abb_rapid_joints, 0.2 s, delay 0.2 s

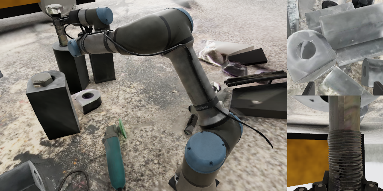R joints -87 -130 -69 9 110 -184, 910 -372 417, 89 41 -21, -42 91 0, 43. L joints -45 -55 -111 -86 73 41, 368 455 415, 44 0 -90, 2 -100 1, 88. Camera -113 -16 713, 57 -54 -63, -69 -72 0
T_ROB_R: MoveAbsJ [-86.7,-130.2,-69.4,8.6,110.3,-184.3], vmax, fine, tool0;
T_ROB_R: g_MoveTo 42.5;
T_ROB_L: MoveAbsJ [-44.7,-54.5,-110.6,-86.3,73.1,41.0], vmax, fine, tool0;
T_ROB_L: g_MoveTo 87.6;

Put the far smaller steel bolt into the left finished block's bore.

T_ROB_R: MoveAbsJ [-86.6,-130.6,-69.8,9.6,110.3,-184.2], vmax, fine, tool0;
T_ROB_R: g_MoveTo 2.8;
